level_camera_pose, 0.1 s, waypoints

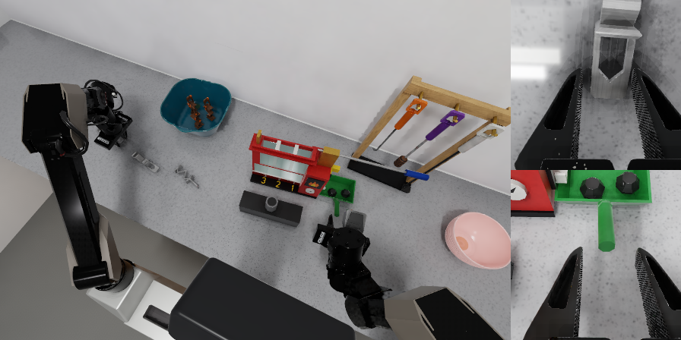R 224 645 150, 23 57 79, 96 0 -28, 39. L -467 714 446, -22 97 9, 40 0 92, 34. Camera 727, 0 91 42, 100 0 0
R556661288523557579596500472039 L383678361478597509540500592034

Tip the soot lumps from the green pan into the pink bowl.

R556662289522557579596501472026 L383678361478597510540499592034
